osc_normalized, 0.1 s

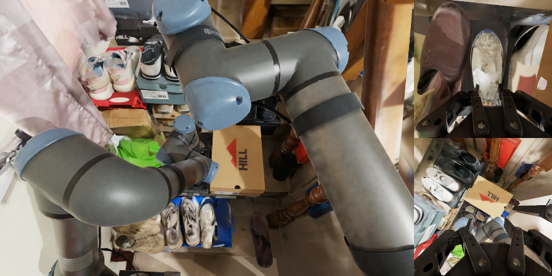R 468 1 901, 18 -18 -97, -86 -50 -6, 69. L 549 94 415, 1 -8 -100, 5 -100 8, 38. Camera 129 4 1355, 50 4 -87, 4 -100 -2

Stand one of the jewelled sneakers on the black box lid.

[0.000, 0.000, 0.000, 0.000, 0.000, 0.000, -0.57, -0.001, 0.000, -0.007, 0.000, 0.000, 0.000, 1.00]
